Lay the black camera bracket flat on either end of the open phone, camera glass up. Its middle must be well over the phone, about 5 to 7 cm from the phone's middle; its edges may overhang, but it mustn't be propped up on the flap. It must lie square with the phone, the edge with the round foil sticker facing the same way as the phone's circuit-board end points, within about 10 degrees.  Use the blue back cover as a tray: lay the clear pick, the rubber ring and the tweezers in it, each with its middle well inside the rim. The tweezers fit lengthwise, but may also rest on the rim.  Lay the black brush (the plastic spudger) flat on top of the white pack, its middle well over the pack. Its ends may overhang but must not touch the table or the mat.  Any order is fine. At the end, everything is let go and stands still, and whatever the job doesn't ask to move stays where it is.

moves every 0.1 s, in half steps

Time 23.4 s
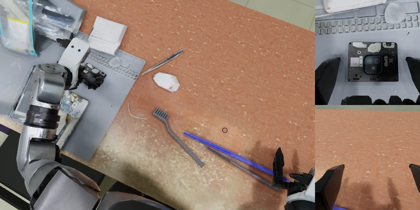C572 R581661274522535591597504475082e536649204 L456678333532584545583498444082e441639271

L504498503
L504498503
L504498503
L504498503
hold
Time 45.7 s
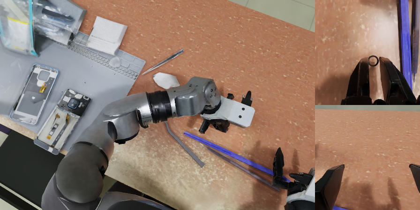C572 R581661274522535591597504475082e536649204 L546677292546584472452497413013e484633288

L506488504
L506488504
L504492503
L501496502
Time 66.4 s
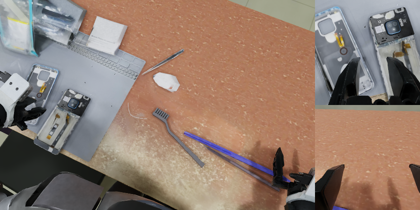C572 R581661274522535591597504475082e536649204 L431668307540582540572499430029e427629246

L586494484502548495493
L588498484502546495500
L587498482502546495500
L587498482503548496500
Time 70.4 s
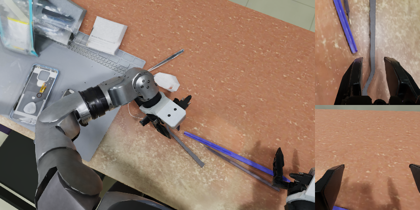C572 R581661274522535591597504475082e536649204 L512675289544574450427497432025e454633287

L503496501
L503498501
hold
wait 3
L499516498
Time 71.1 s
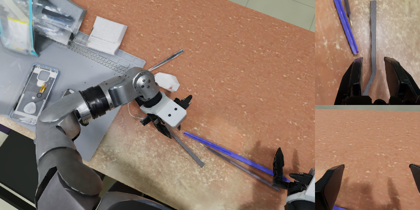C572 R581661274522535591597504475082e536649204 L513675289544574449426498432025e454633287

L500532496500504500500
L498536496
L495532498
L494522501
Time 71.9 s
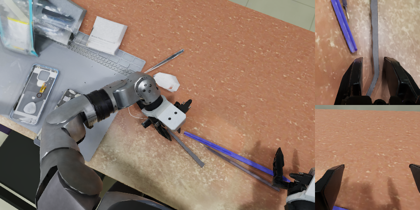C572 R581661274522535591597504475082e536649204 L513681289544574449425498434018e456635286

L496504497501500502475
L496504497501500502489
L495504498501500502494
L495504498499500503494
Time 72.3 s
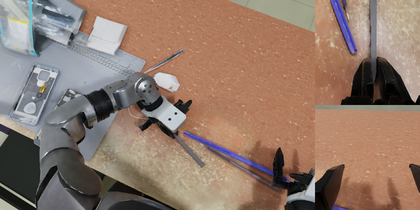C572 R581661274522535591597504475082e536649204 L513681288544574449425499434007e456635286

L496504500499500503494
L496500500
L496496500
L497488499
L498480501
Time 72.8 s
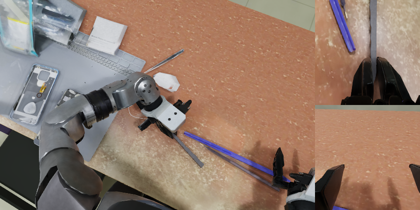C572 R581661274522535591597504475082e536649204 L512681288542575449425497434007e455635286

L503466501
L505452502
L508460503e490476512
L507476501e494482510
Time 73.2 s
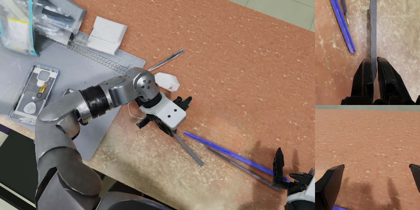C572 R581661274522535591597504475082e536649204 L512675289542575449425497434007e454632288

L506490499
L508494498
L507492501
L506492504
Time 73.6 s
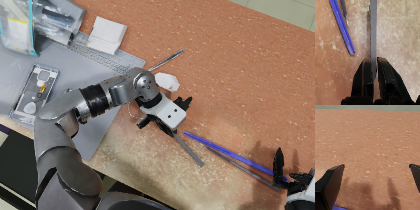C572 R581661274522535591597504475082e536649204 L512675288542575449425497434007e454631288

L505494502
L504494503
L503496501
hold
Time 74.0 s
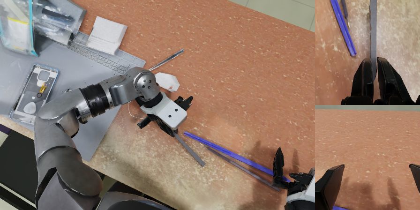C572 R581661274522535591597504475082e536649204 L513674288543574449425497434007e453631288

hold
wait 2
L496484506500494500494
L493466512500488500494
L483460529500474500494
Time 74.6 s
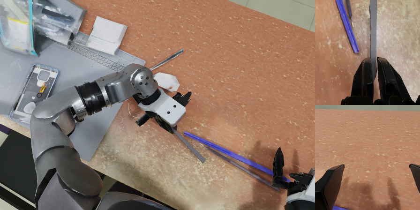C572 R581661274522535591597504475082e536649204 L512671290545575452428498430007e451629288

L477466538499464498494
L471478545497456499494
L472484547499456498494
L472490547499454498494
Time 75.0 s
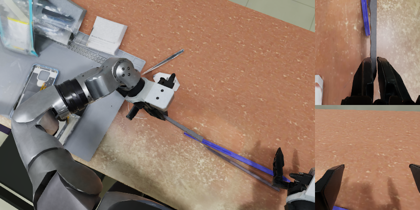C572 R581661274522535591597504475082e536649204 L506667298556575465448498414007e445626286

L471492550499454498494
L470496553499454498494
L468498553500454500494
L467500554500454500494
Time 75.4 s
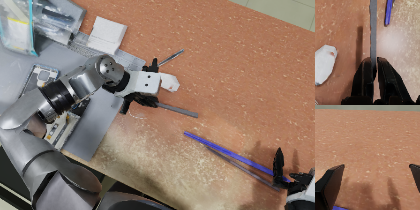C572 R581661274522535591597504475082e536649204 L501666307564574481473498404007e440624284

L465500555500452500494
L463500556500452500494
L461500557499452503494
L461502557499452503494
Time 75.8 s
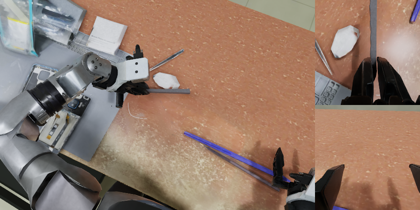C572 R581661274522535591597504475082e536649204 L497666315567574497497499400007e437623282

L459502556499452503494
L456504555498452501494
L457502557498452501494
L457504557499452503494
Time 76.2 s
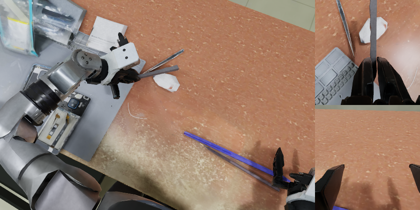C572 R581661274522535591597504475082e536649204 L490666325565574518528499404007e436623280

L457506553498452501494
L457506553498450501494
L457506553498450501494
L456506551497452504494
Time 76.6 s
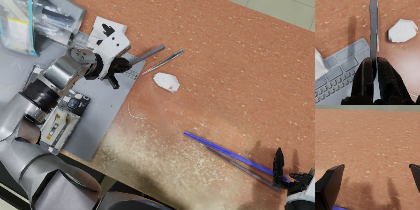C572 R581661274522535591597504475082e536649204 L484666334557574535554498416007e437625281

L454504552499452503494
L454504552498452501494e519522506
L456506551498452501494e524524508
L452506552497452504494
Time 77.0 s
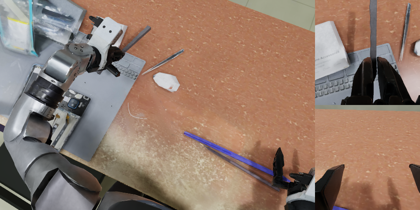C572 R581661274522535591597504475082e536649204 L479666343546574549575497434007e441628282

L447506551498452505494
L448512548498452505494
L450516547497452504494
L456524542497458504494
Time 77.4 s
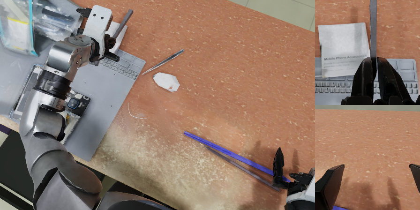C572 R581661274522535591597504475082e536649204 L472667353531574560590497457007e446630285

L460532533496466506494
L468532525498474505494
L474526520500480504494
L481524512500488504494
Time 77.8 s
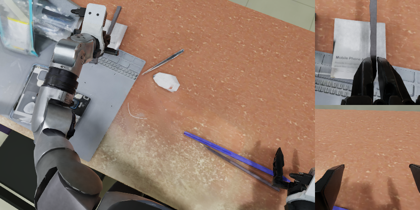C572 R581661274522535591597504475082e536649204 L468671357521575563596497471007e450631287

L487520506500494504494
L491520504500496504494
L495522503
L495522503
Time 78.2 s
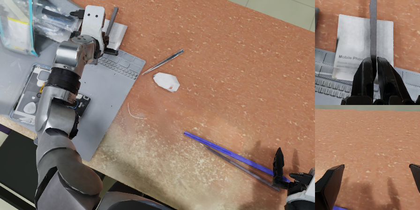C572 R581661274522535591597504475082e536649204 L467674358519575563597497475007e452631287

L495522503500498504494
L498514501
L499510498
L497504499
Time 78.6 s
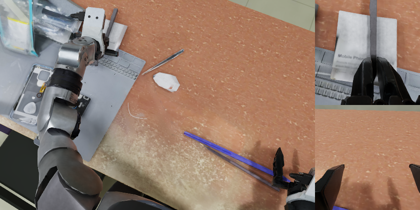C572 R581661274522535591597504475082e536649204 L466676358518575563597497476007e452632287

L499504498
L499504498
L499504498
L499504498
hold
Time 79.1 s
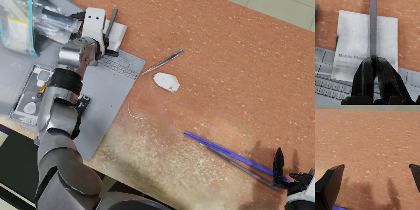C572 R581661274522535591597504475082e536649204 L466676358517575563597499476007e452632288

hold
hold
hold
L503502510
L504502518
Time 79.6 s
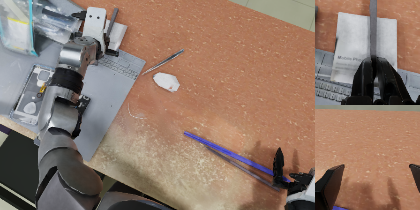C572 R581661274522535591597504475082e536649204 L467676358517575564597499475007e453632288

L503504519
L499508516
L500508513
L500506513
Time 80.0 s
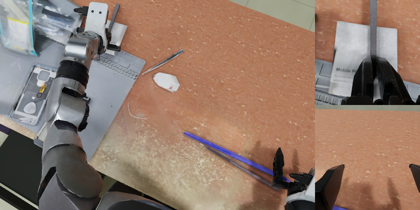C572 R581661274522535591597504475082e536649204 L468676362517575564597499475007e457629291

L500506513
L500506509
L496508502
L496508497
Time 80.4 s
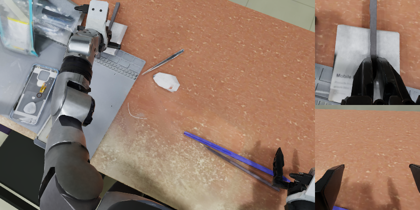C572 R581661274522535591597504475082e536649204 L468677364517575564597499476007e460627293

L500504500
L500504500
L499504498
L501504497
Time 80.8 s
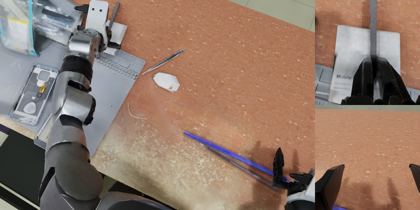C572 R581661274522535591597504475082e536649204 L468677364517575564597499475007e460626294

L501504497
L501502497
L501502497
hold
hold
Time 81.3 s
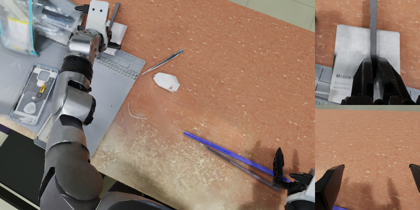C572 R581661274522535591597504475082e536649204 L468677364517575564597499475007e460626294

hold
L500502500500500500514
L500502500500500500511
L499502498500500500507
hold
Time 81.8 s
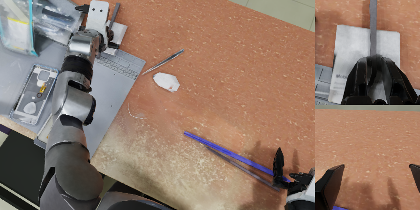C572 R581661274522535591597504475082e536649204 L468677364517575564597500475017e460626293

hold
hold
L504484498498502501500
L509466496498506501500
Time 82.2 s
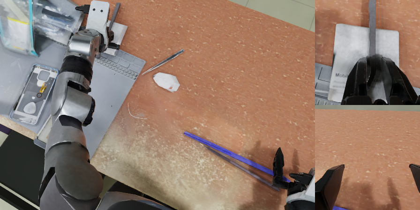C572 R581661274522535591597504475082e536649204 L468677363517576562597500474017e460627293

L533454486498518501500
L551448482500528500500
L568456475498536501500
L573468471496540502500
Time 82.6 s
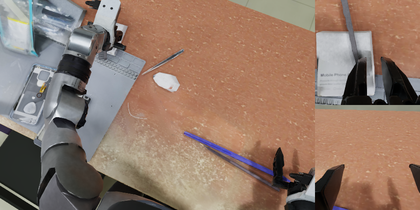C572 R581661274522535591597504475082e536649204 L477671359526579556591499458017e457627292

L573482466496540502507
L574484468499540503507
L574484470499542503500
L574488470497542504500
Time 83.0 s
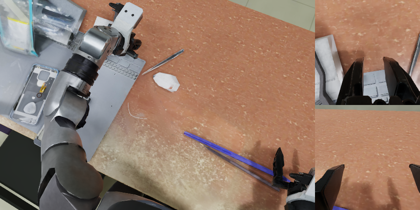C572 R581661274522535591597504475082e536649204 L490670352538581544578498437023e458627293

L576492469499542503500
L572496469500540504500
L549494482501528502500
L539500490503522501500
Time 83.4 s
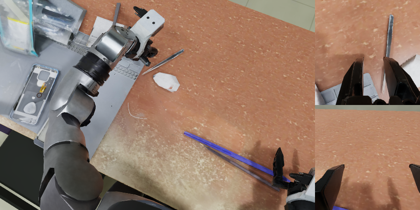C572 R581661274522535591597504475082e536649204 L500671346544583533563498422023e461626294

L536506491503518501500
L537508493503518501500
L530504497504516500500
L519498502504510498500
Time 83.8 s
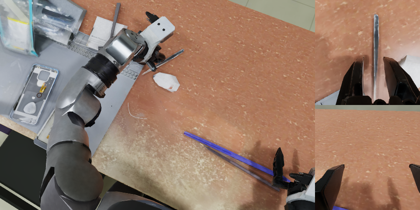C572 R581661274522535591597504475082e536649204 L505673343546584528555497417023e464626294

L513500505504506498500
L510502506
L511504508505504497500
L511502508505504497500
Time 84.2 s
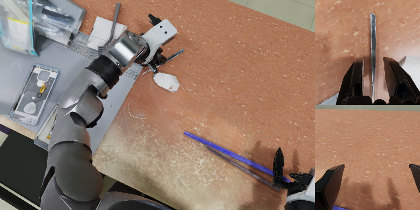C572 R581661274522535591597504475082e536649204 L506676343546585526553498415023e465627294

L510506506
L510506506
L508500507
L504496507
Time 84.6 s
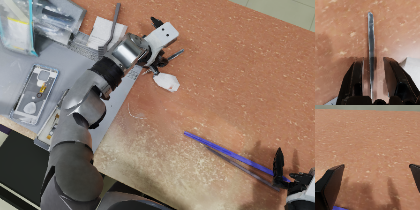C572 R581661274522535591597504475082e536649204 L507678342547584526552497415023e466628294

L504492507
L504492507
L504494507
L504492507
L501494506
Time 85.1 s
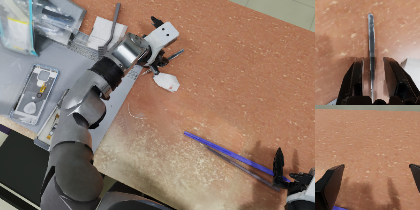C572 R581661274522535591597504475082e536649204 L507677343547584526552498414023e466628294

L500494504
L502496504
hold
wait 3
L501510502
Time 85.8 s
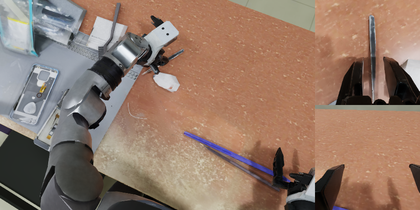C572 R581661274522535591597504475082e536649204 L508677343548584527552498414023e466628294

L501522502500496500500
L498528501
L499526498
L497524499
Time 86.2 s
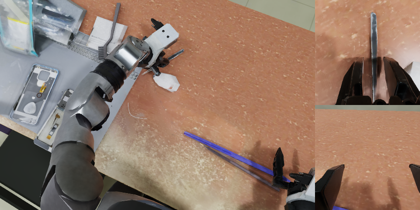C572 R581661274522535591597504475082e536649204 L508681344548583528553499415023e467629293

L496522497
L496516497
L497512495
L496512493497500504477
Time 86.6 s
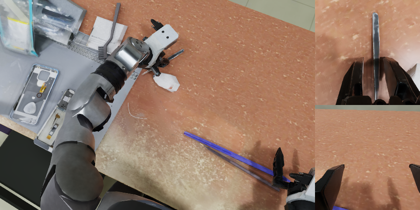C572 R581661274522535591597504475082e536649204 L508681345548582530553500415017e468629293

L496512493497500504477
L497512490495500503490
L497512490495500503495
L497512490495500503495
